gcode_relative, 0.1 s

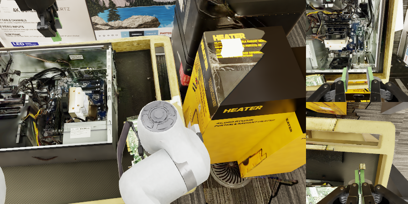R 271 -6 147, 0 -4 -100, -100 -10 0, 3. L 615 250 351, -2 0 -100, 100 -4 -2, 39. Camera 77 39 957, 43 -5 -90, -11 -99 0

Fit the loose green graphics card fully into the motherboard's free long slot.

T1 G91 G1 X10.2 Y0.0 Z13.1 A-2.5 B-2.3 C2.3 S0.2
T2 G91 G1 X0.0 Y0.0 Z0.0 A0.0 B0.0 C0.0 S39.2
